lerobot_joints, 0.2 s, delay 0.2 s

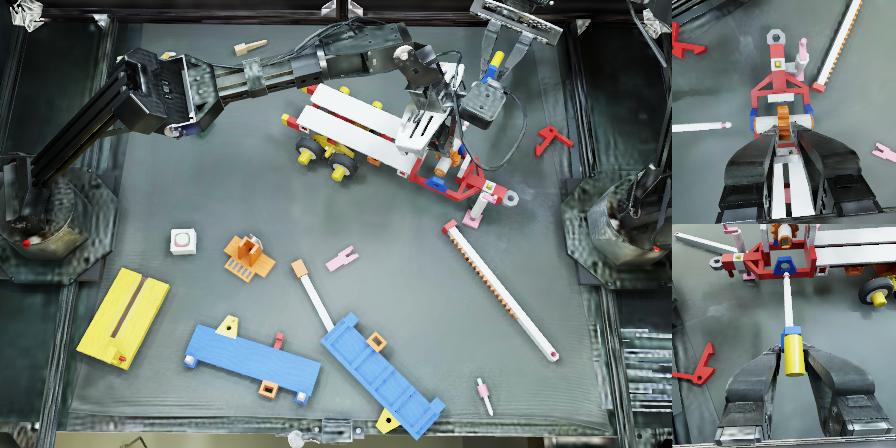R joints -73 29 8 38 101 -144, 251 -252 90, -77 38 -52, 45 89 -2, 17. L joints 14 46 -51 -19 71 43, 93 -162 131, -22 -43 -88, -89 46 -1, 11. Camera -362 5 993, 35 0 -93, 1 -100 0
{"right_j1.pos": -72.7, "right_j2.pos": 29.1, "right_j3.pos": 7.5, "right_j4.pos": 37.6, "right_j5.pos": 100.6, "right_j6.pos": -144.0, "right_grip.pos": 29, "left_j1.pos": 14.5, "left_j2.pos": 46.5, "left_j3.pos": -51.2, "left_j4.pos": -19.3, "left_j5.pos": 71.2, "left_j6.pos": 43.1, "left_grip.pos": 19}

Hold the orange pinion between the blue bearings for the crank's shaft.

{"right_j1.pos": -72.7, "right_j2.pos": 29.1, "right_j3.pos": 7.5, "right_j4.pos": 37.6, "right_j5.pos": 100.6, "right_j6.pos": -144.0, "right_grip.pos": 0, "left_j1.pos": 14.5, "left_j2.pos": 46.5, "left_j3.pos": -50.7, "left_j4.pos": -19.6, "left_j5.pos": 70.2, "left_j6.pos": 43.3, "left_grip.pos": 0}
